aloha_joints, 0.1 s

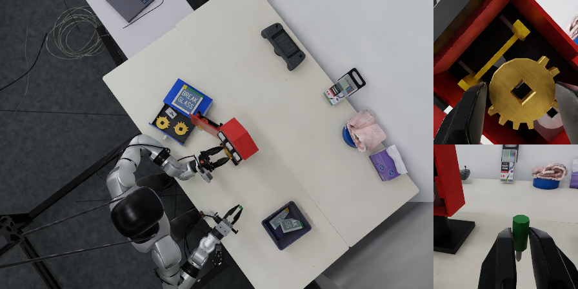R joints 19 -40 2 -37 35 0 -8, 274 -177 143, 98 21 -1, 21 -98 -1, 11. L joints -52 36 -71 -16 -14 32 61, 350 15 173, 94 -26 24, -2 -70 -71, 50. Camera 229 -99 1504, 9 12 -99, 80 -60 0
[-0.914, 0.631, -1.248, -0.285, -0.246, 0.556, 1.067, 0.61, 0.323, -0.697, 0.043, -0.640, 0.608, -0.003, -0.136, 0.13]

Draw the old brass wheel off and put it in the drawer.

[-0.906, 0.830, -1.271, -0.407, -0.266, 0.466, 0.943, 0.43, 0.323, -0.697, 0.043, -0.640, 0.608, -0.003, -0.136, 0.00]
